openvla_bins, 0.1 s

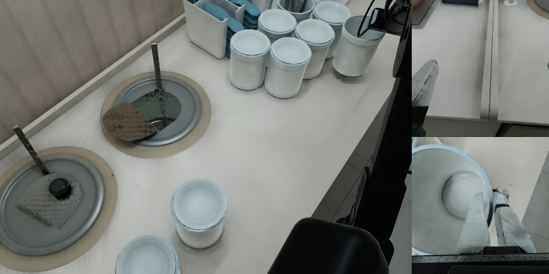R 460 -271 842, 20 0 98, 94 29 -19, 8. L -170 518 316, -80 -36 48, 58 -68 45, 101. Camera 716, 0 -55 -83

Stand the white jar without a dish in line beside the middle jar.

128 128 128 128 128 128 0 128 128 128 128 128 128 255
